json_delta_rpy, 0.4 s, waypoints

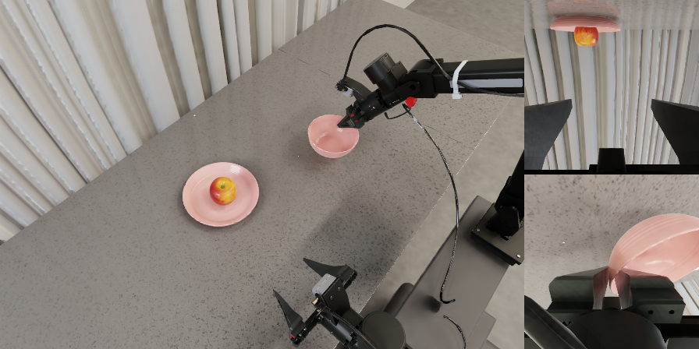R 445 -167 77, 53 28 -80, -12 96 25, 7. L 243 254 116, 100 2 -4, -2 100 -1, 84. Camera 105 472 792, 42 -42 -81, -71 -71 0

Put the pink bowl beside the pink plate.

{"right": {"position": {"x": 45.9, "y": 92.6, "z": -3.0}, "rotation": {"roll": -0.3, "pitch": 0.2, "yaw": 5.8}, "grip": 0.00}}
